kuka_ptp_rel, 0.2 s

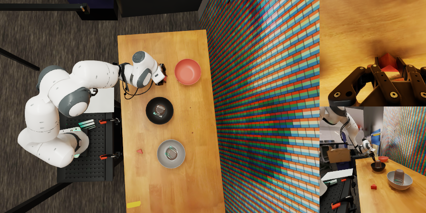R joints 62 41 -23 -112 -18 163 74, 539 402 17, 40 -8 -91, 19 98 0, 40. Camera 502 87 1246, 0 11 -99, 100 1 1

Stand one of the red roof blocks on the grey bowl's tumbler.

PTP_REL {A1 0.26, A2 -1.71, A3 -0.21, A4 -0.85, A5 -0.17, A6 -0.88, A7 -0.33}
GRIP(0.0)
